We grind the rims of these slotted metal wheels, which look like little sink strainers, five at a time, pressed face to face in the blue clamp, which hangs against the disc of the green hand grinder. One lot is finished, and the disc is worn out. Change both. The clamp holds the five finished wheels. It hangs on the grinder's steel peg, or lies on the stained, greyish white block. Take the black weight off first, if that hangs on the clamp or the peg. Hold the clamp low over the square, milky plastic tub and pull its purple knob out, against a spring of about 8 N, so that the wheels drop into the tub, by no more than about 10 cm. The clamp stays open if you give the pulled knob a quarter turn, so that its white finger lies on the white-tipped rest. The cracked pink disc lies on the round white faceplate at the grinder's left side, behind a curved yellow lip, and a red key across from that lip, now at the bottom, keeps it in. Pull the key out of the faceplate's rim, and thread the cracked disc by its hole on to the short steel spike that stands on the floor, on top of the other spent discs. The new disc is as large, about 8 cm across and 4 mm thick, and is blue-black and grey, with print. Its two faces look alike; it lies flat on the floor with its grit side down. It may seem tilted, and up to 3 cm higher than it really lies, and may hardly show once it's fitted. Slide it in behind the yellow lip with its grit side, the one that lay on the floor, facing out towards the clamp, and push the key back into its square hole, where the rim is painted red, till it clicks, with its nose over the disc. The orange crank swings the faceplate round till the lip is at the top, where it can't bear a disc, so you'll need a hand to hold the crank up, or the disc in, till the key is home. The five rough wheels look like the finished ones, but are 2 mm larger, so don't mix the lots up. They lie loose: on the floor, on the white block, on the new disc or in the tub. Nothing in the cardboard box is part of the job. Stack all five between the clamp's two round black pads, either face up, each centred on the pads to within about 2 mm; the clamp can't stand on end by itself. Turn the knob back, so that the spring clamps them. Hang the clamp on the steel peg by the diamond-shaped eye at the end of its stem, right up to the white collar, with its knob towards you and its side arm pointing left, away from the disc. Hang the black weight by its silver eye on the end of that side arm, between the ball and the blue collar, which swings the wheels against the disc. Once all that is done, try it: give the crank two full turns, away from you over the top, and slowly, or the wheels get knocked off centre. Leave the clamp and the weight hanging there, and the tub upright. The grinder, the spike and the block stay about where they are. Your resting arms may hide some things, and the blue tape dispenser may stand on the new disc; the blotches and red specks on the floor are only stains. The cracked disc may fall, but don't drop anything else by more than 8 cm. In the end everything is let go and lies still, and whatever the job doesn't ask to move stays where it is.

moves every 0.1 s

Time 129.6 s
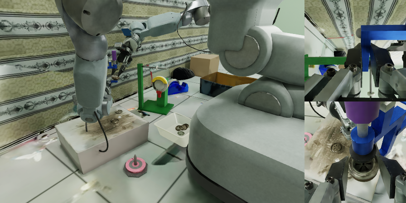C524 R454560462468564430409500542036e565490514 L447567464499500600500400500010e471492343

hold
R500501500
R500503500
R500502500500500500517
R500501500500500500517
R500501501500500500513
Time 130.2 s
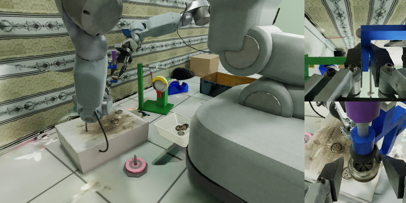C524 R454560462468564430409500542049e565491514 L447567464499500600500400500010e471492343

hold
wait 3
R502499503
R503498506
R507497517
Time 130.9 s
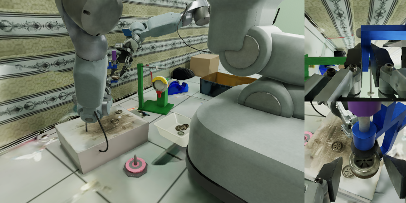C524 R455561463469564430409501541051e566491515 L447567464499500600500400500010e471492343

R510496525
R510500525500503500500
R508505518500505500500
R507516502500510500500
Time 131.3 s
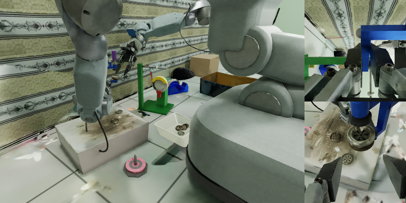C524 R458561471466564431410501544051e571490518 L447567464499500600500400500010e471492343

R507526491500514500500
R511536476500518500500
R512541470501521500500
R515542464500521500500
